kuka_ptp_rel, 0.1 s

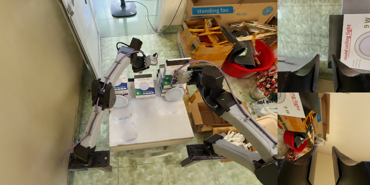R joints 25 55 48 -11 22 -80, 337 -264 309, 96 3 -27, 27 -5 96, 29. L joints -28 151 150 -63 19 59, 505 7 92, 22 -49 -84, -97 -2 -23, 23. Camera -131 41 896, 51 -1 -86, -6 -100 -2

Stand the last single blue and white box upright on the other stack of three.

R: PTP_REL {A1 0.07, A2 0.03, A3 0.09, A4 -0.02, A5 0.05, A6 0.02}
R: GRIP(30.0)
L: PTP_REL {A1 0.00, A2 -0.21, A3 -0.40, A4 0.17, A5 0.00, A6 0.01}
L: GRIP(23.3)
